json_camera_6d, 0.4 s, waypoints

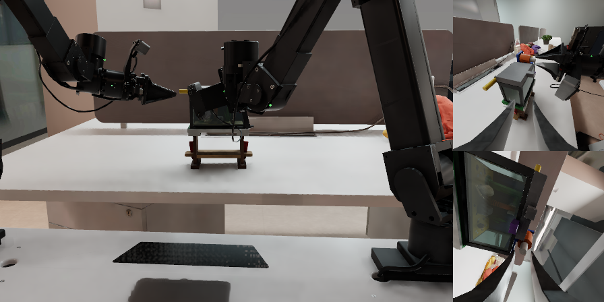R 24 -144 904, -1 -21 98, -26 -94 -20, 26. L -129 -129 901, 93 10 34, 31 24 -92, 29. Camera 264, 0 -97 -23
{"right": {"position": [0.024, -0.144, 0.904], "rotation": [-0.965, 0.258, 0.048, -0.263, -0.944, -0.202], "gripper": 0.026}, "left": {"position": [-0.129, -0.129, 0.901], "rotation": [0.175, -0.965, -0.195, 0.310, 0.242, -0.919], "gripper": 0.029}}

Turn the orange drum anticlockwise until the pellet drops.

{"right": {"position": [0.028, -0.146, 0.862], "rotation": [-0.982, 0.169, -0.080, -0.148, -0.964, -0.220], "gripper": 0.026}, "left": {"position": [-0.129, -0.129, 0.901], "rotation": [0.175, -0.965, -0.196, 0.310, 0.243, -0.919], "gripper": 0.030}}
